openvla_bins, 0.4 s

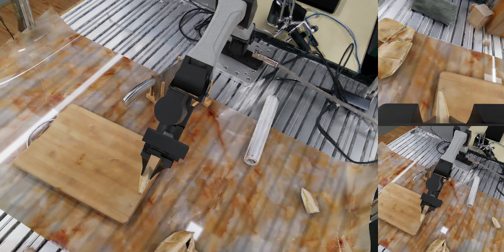R -98 112 796, -43 89 12, -90 -43 -10, 18. Camera 800, 13 -59 -80

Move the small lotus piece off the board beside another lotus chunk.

139 161 128 130 123 122 41
